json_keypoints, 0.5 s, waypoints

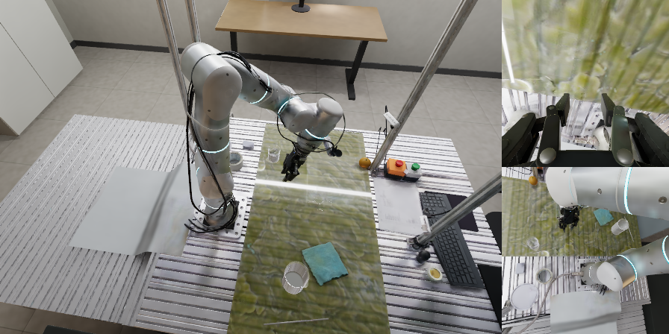R 276 173 141, -29 -7 -95, 23 -97 0, 39. Camera 233 -563 1150, -10 60 -79, 99 15 0
{"arm": {"points": [311.2, 182.1, 255.5, 269.7, 202.1, 140.8, 283.2, 144.8, 141.1]}}

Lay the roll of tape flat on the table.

{"arm": {"points": [127.7, 310.1, 258.7, 97.1, 334.5, 140.9, 113.3, 273.0, 141.1]}}
